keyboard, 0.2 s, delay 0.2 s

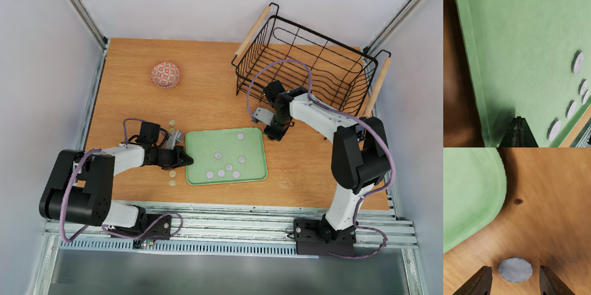R 206 806 316, 1 100 -2, 51 1 86, 35. L -102 809 211, 74 68 5, 68 -74 3, 0. Camera 823, 1 95 31, 100 -1 0

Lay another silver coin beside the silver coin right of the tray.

R> a2 r24 w1 e1 z2 L> d1 s1
